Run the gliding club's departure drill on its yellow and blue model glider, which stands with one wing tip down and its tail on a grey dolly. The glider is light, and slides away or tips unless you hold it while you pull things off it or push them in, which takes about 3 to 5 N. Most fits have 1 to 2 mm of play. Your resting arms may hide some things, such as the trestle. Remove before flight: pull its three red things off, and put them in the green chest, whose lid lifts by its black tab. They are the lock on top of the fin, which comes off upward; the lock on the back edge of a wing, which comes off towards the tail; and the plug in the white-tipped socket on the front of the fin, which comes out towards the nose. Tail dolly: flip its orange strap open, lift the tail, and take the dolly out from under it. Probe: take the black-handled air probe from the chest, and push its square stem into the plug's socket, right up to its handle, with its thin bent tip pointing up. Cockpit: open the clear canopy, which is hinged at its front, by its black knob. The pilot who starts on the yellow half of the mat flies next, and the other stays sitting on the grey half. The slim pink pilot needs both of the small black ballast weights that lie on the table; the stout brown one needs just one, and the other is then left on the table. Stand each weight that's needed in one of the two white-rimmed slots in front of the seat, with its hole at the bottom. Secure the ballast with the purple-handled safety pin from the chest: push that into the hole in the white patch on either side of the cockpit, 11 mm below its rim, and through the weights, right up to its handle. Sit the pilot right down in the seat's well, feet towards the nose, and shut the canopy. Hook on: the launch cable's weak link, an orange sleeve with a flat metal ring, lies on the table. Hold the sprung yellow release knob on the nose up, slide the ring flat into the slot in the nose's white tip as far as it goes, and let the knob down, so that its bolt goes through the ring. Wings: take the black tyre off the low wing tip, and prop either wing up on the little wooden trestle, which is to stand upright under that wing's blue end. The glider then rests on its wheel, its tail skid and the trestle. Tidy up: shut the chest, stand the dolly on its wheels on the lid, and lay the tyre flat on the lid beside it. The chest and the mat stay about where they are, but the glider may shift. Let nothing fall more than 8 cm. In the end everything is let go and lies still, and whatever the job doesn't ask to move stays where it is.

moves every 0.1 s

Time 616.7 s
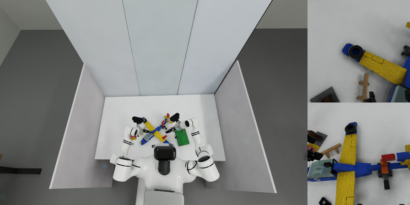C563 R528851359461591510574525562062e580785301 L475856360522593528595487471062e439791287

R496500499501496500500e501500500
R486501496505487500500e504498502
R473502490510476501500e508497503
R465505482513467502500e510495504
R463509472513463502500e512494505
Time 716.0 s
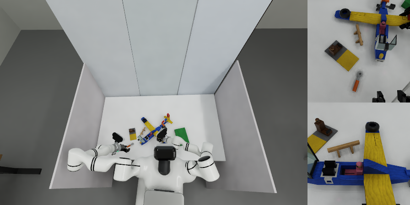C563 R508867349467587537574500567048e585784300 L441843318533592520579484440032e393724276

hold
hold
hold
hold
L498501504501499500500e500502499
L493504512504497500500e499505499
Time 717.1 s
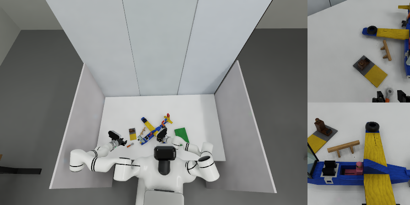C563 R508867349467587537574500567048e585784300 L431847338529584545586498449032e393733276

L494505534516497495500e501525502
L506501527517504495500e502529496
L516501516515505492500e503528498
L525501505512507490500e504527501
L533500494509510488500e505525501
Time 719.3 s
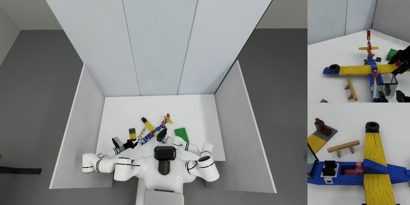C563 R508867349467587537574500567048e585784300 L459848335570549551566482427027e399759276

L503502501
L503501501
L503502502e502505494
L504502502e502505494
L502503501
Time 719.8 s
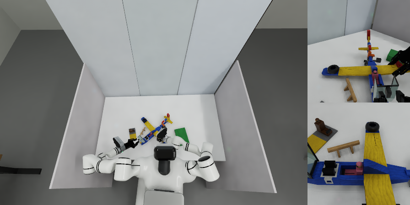C563 R508867349467587537574500567048e585784300 L460849336571549551566482427026e399760275

L502502501
L502502502
L502501502
L502501502
L502502502
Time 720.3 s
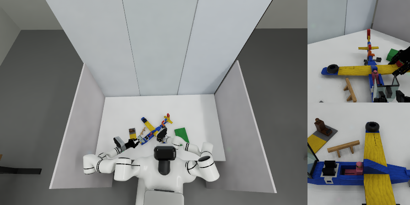C563 R508867349467587537574500567048e585784300 L461849336571549551566482427026e400761275

L503502502
L502502502
L502501502
L501501502
L501500502500501500495
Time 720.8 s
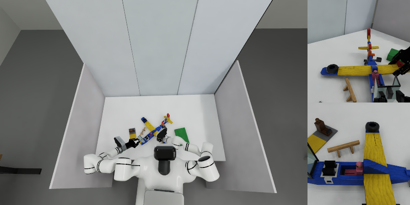C563 R508867349467587537574500567048e585784300 L462850337571549551566482427025e400762275

L501500501500501500495
L501500500500500500495
L500500499500500500495
L500500499500500500495
L500500500500500500495
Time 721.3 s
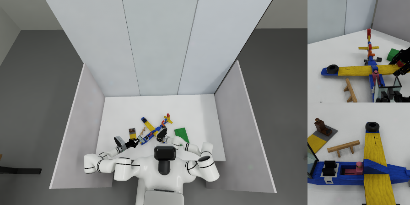C563 R508867349467587537574500567048e585784300 L462850337571549551566482427017e400762276

L500500500500500500495
L500500500500500500495
L500500500500500500495
L500500500500500500495
L500500500500500500495
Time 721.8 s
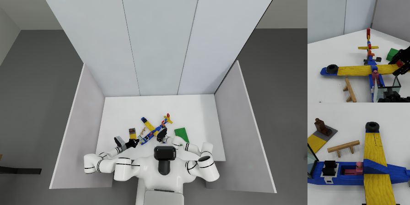C563 R508867349467587537574500567048e585784300 L462850337571549551565482427009e400762276

L500500500500500500495
L500500500500500500495
L500500500500500500495
L500500500500500500509
hold
hold
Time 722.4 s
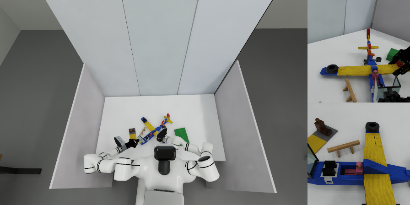C563 R508867349467587537574500567048e585784300 L462850337571549551565482427009e400761276

hold
L502499502499500502500
L504497504497501503500
L506496506495502505500
L507495508494502507500
L508496509494502507500
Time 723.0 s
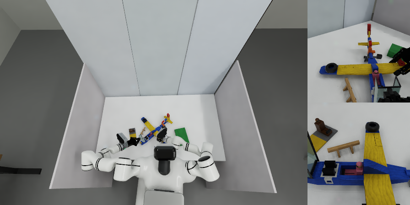C563 R508867349467587537574500567048e585784300 L465849340567558546566481427009e398755280

L508496508495502507500
L508497508495502507500
L509498508494502507500
L509498509494502507500
L509499508494502507500
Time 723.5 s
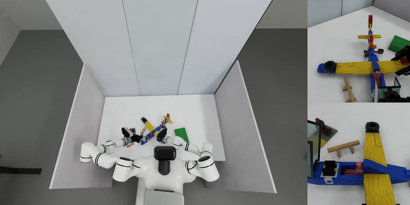C563 R508867349467587537574500567048e585784300 L469848344560571537566481427009e398747291

L509499508494502507500
L509500508495503507500
L509500508495503507500
L509501508494502507500
L510501508495502507500
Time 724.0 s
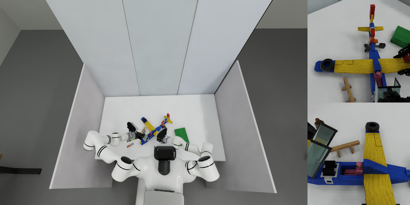C563 R508867349467587537574500567048e585784300 L473848348552581527566482427009e404740306

L510502508497501507500
L507501505499501504500
L502500502498502501500
L504501504495502502500
L508503507492501504500
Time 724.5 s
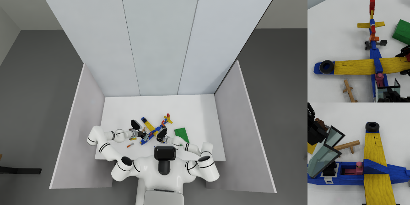C563 R508867349467587537574500567048e585784300 L476849350546586523565485426009e409738314

L510505508490501505500
L511505508490500506500
L510505507491499506500
L509506507494502507500e514514510
L509506507494501506500e513518507
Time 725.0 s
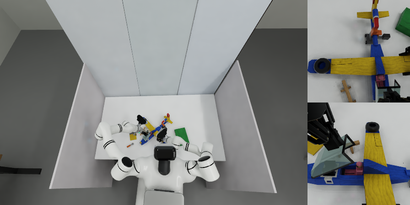C563 R508867349467587537574500567048e585784300 L480852353536593509566482427009e418741322

L509507506495502506500
L509508506495502506500
L508508506494502507500
L508508505494501507500e523518508
L508509505495502507500e523520506
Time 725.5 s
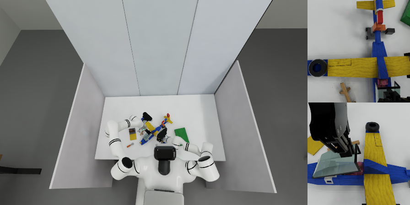C563 R508867349467587537574500567048e585784300 L484857355524597498566482427009e430747327

L507510504495501506500
L506508503495501506500
L504505503497501504500
L504505503497501503500
L504507503497501504500
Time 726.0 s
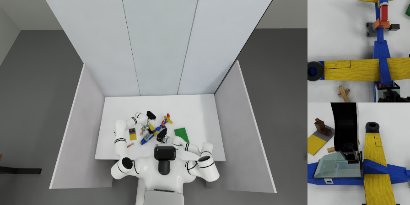C563 R508867349467587537574500567048e585784300 L486861356516598490566482427009e441753330

L503505502498500503500
L502503502499500502500e509508499
L502503502498500502500e510509499
L502503501
L502503501
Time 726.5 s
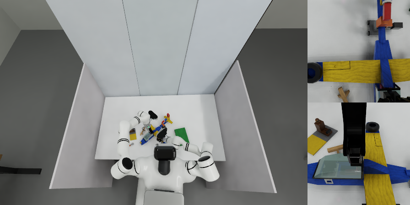C563 R508867349467587537574500567048e585784300 L487862356512598486566482427009e447756330

L501502501500500500515
L501501501501500500515
L500500501501500500510
L498501502
L498502502
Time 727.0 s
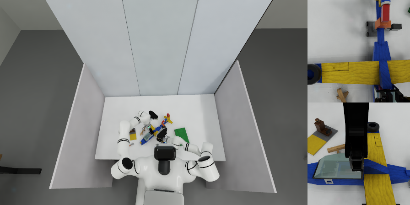C563 R508867349467587537574500567048e585784300 L488862356513598486566482427022e447756330

L498502501
L498502501
L498499502
L497497502
L497493502
L497490503
L497489503
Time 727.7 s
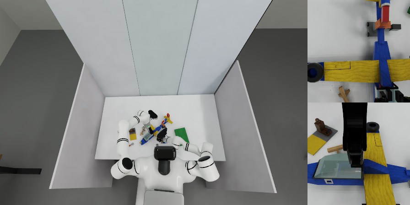C563 R508867349467587537574500567048e585784300 L487859357512598487566482427023e446754330

L498489503
L499493502
L500496501
L500498500
hold
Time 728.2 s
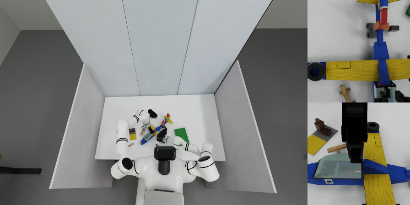C563 R508867349467587537574500567048e585784300 L487857357512598487566482427023e445752331

hold
hold
R500500500500500500515
R500500500500500500515
R500500500500500500513
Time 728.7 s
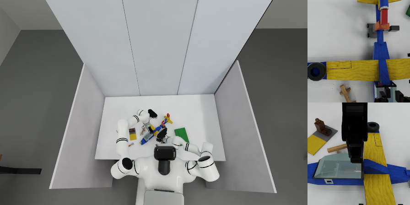C563 R508867349467587537574500567059e585784300 L487857357512598487566482427023e445752331

hold
hold
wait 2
R501498499
R502496498
R503493498
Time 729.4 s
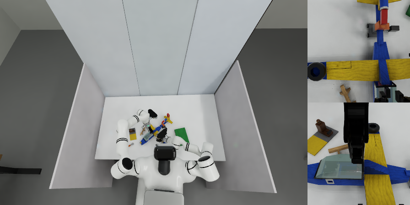C563 R508866349467587537574500567061e586784300 L487857357512598487566482427023e445752331

R505492497
R505491496
R505492496
R503495497
R502497499e503496505
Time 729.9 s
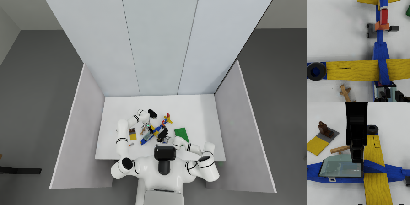C563 R510862347467587537574500567061e588783300 L487857357512598487566482427023e445752331

R502499500e502496506
hold
hold
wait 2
R503498498500498499500e503497503
R512493494500493496500e512490509
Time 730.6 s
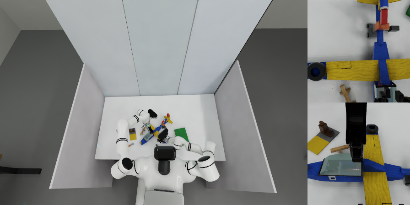C563 R511861346467587536572499569061e591780302 L487857357512598487566482427023e445752331

R527487488499486492500e523478517
R541481481498480488500e532466523
R553477473497476485500e535456524
R562474466496474483500e534449523
R567473462495475482500e530446518
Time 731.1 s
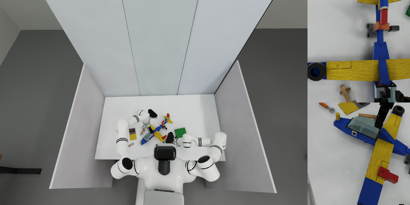C563 R533851330477596518537492593061e605762312 L487857357512598487566482427023e445752331

R565474464495478482500e524449513
R555477470495483485500e517458508
R535485482497490491500e510473503
R515494494499496496500e505488501
R504498499
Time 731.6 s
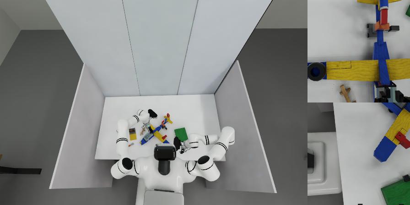C563 R552843319492599508514493599061e611747316 L487857357512598487566482427023e445752331

hold
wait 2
R501502501e500500500
R501507502498498499500e497500503
R502513503497495497500e492501507
R501518504496494496500e487502511
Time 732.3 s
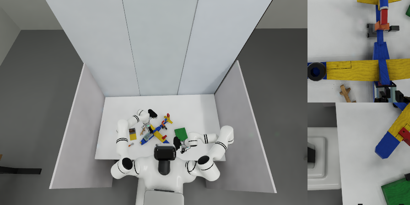C563 R553847320495600505509496599061e609747318 L487857357512598487566482427023e445752331

R499521506494492496500e483503514
R499523511494492496500e479502516
R499524514495492496500e476501517
R499523519496491496500e473501517
R497521525498492496500e472501516
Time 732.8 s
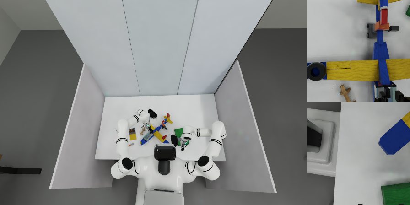C563 R555858328504600496493504600061e598747325 L487857357512598487566482427023e445752331

R496519530500493497500e471500515
R494516533501493498500e472499513
R494512536502493498500e473499511
R494509535503494499500e476499509
R494506531503496499500e480498507
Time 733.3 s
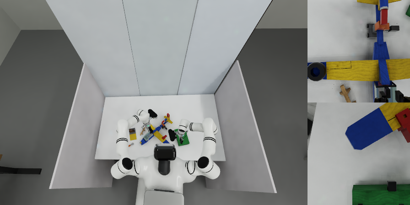C563 R554865345509600500481502598061e586747331 L487857357512598487566482427023e445752331

R495504525503497499500e484499505
R494502515502498500500e490500503
R496501504e496500501
R498501500
R499501498
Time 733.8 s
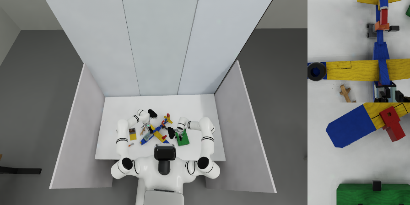C563 R553866351509600502479500598061e582746332 L487857357512598487566482427023e445752331

R499501499
hold
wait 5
R498502499
R496504498
R493506498500500500495
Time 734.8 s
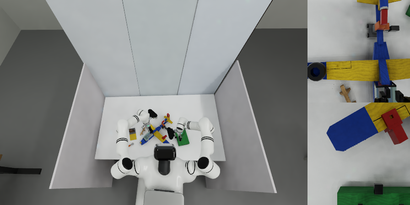C563 R552867350509600502479500598060e581748332 L487857357512598487566482427023e445752331

R492507499500500500495e501518494
R491507498500499500495e502521492
R494508495500500500495
R496506496500500500495
R495504499500500500495
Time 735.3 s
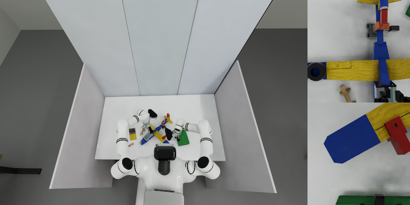C563 R548870350509600502478500598053e580754330 L487857357512598487566482427023e445752331

R495505499500500500495e500515493
R494505499500500500495e501517492
R499504496499501500495
R498503497500500500495
R497503499500500500495
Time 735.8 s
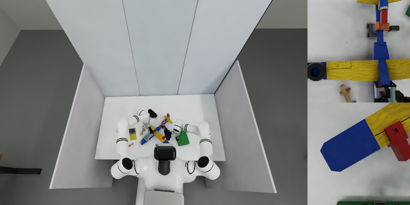C563 R546872349508600503478499598045e580758328 L487857357512598487566482427023e445752331

R496504498500500500495
R496503499500500500495e498509495
R497502500500500500495e499509495
R500503498500501500495
R500503499500500499495
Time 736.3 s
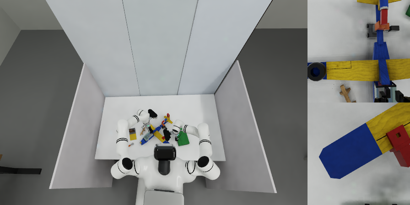C563 R545873349508600503478499598037e579761326 L487857357512598487566482427023e445752331

R499503500500500500495
R498503500500500500495
R499503500
R498503499
R499502500
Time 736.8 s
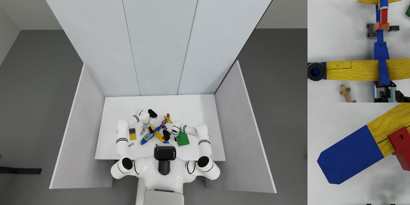C563 R544875348509600502479500598032e578762326 L487857357512598487566482427023e445752331

R500502501
R501503501
R500503500e500506496
R500503500
R501504499
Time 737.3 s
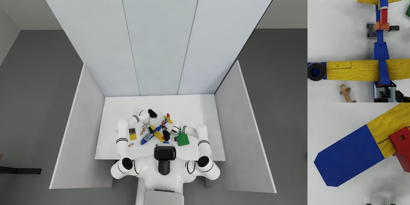C563 R544876349509600503478499598032e577764325 L487857357512598487566482427023e445752331

R502503500
R500502500
R500501500500500500495
R500500500500500500495
R501500500500500500495
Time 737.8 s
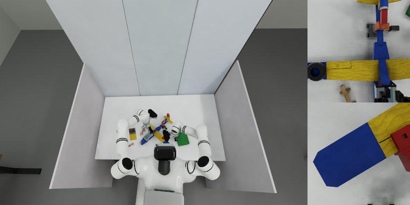C563 R544877349509600502478500598028e577764325 L487857357512598487566482427023e445752331

R501500500500500500495
R500500501500500500495
R500500501500500500495
R500500500500500500495
R499500500500500500495
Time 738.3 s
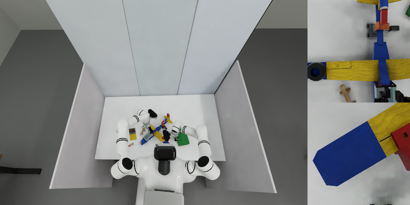C563 R544877349509600502478500598020e577765325 L487857357512598487566482427023e445752331

R500500500500500500495
R500500500500500500495
R500500500500500500495
R500500500500500500495
R500500500500500500495
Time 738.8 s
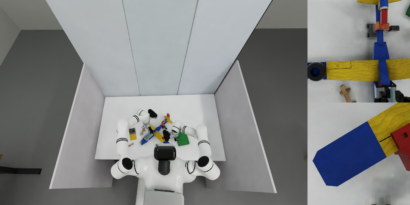C563 R544877349509600502478500598016e577765325 L487857357512598487566482427023e445752331

R500500500500500500495
R500500500500500500508
hold
hold
hold
R500497500
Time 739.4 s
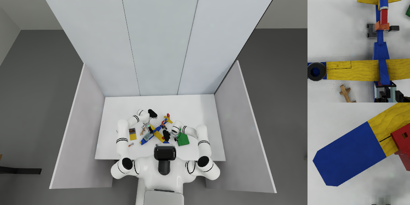C563 R544877349509600502478500598016e577764325 L487857357512598487566482427023e445752331

R501494500500500501500
R501490501
R502488502500501502500
R503487502
R505487502500501502500
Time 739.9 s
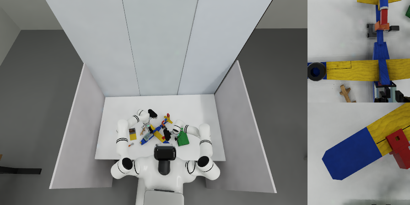C563 R544871348506600502478499598016e581762326 L487857357512598487566482427023e445752331

R505488502
R506488502499500501500
R506488502499500501500
R507488502500501502500
R507488502
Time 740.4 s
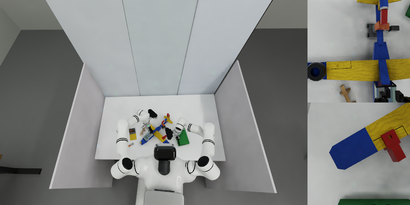C563 R546865349502600501478499598016e587758326 L487857357512598487566482427023e445752331

R508489502500501501500
R508489502499500501500
R509489503499500502500
R510490503
R510490503500501501500
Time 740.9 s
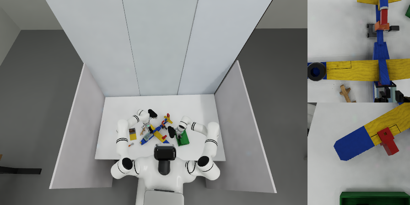C563 R548860350499600500478500598016e592754326 L487857357512598487566482427023e445752331

R510490502
R511490503500501501500
R511491503500500502500
R512491503
R512492503499501501500
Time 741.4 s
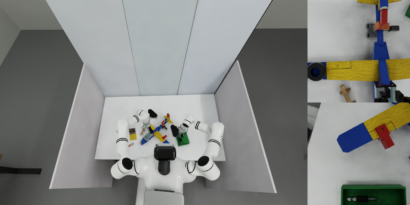C563 R552855350496600500478499597016e598751324 L487857357512598487566482427023e445752331

R512492503499501502500
R513492503
R513493503
R513494503500500501500
R514494503500500502500
